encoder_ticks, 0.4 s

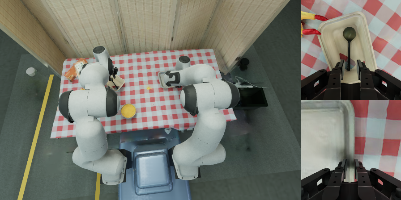R joints 0 23 0 -128 0 150 39, 540 -249 43, -2 0 -100, -99 -11 2, 15. L joints -19 24 20 -117 -12 139 -70, 601 259 109, 1 0 -100, 56 -83 1, 24. Camera -23 -8 1141, 38 -2 -93, -6 -100 0
2050,2310,2046,591,2050,3751,2488,15,1832,2318,2279,722,1907,3628,1249,24

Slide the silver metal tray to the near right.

2014,2218,2043,430,2053,3831,2450,0,1831,2303,2280,707,1918,3620,1246,24
